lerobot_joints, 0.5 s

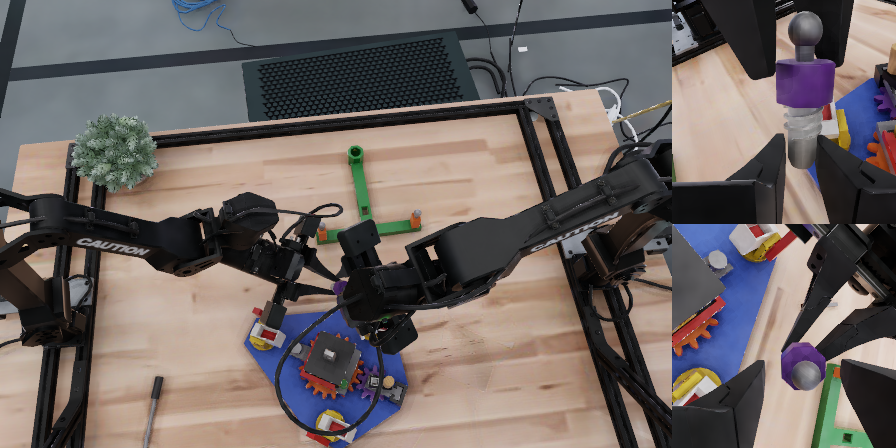R joints 13 100 78 -37 22 -18, -23 -23 155, 28 53 -80, 84 27 47, 41. L joints 11 99 45 27 27 28, -5 1 113, -32 -84 -43, -87 44 -22, 14. Camera -247 8 884, 41 -3 -91, -10 -99 -2
{"right_j1.pos": 13.2, "right_j2.pos": 100.1, "right_j3.pos": 77.5, "right_j4.pos": -36.9, "right_j5.pos": 22.3, "right_j6.pos": -18.3, "right_grip.pos": 52, "left_j1.pos": 10.5, "left_j2.pos": 98.9, "left_j3.pos": 44.6, "left_j4.pos": 27.1, "left_j5.pos": 27.2, "left_j6.pos": 27.9, "left_grip.pos": 17}

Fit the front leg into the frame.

{"right_j1.pos": 12.6, "right_j2.pos": 101.4, "right_j3.pos": 77.2, "right_j4.pos": -35.1, "right_j5.pos": 22.1, "right_j6.pos": -18.7, "right_grip.pos": 52, "left_j1.pos": 10.5, "left_j2.pos": 98.9, "left_j3.pos": 44.6, "left_j4.pos": 27.1, "left_j5.pos": 27.2, "left_j6.pos": 27.9, "left_grip.pos": 0}
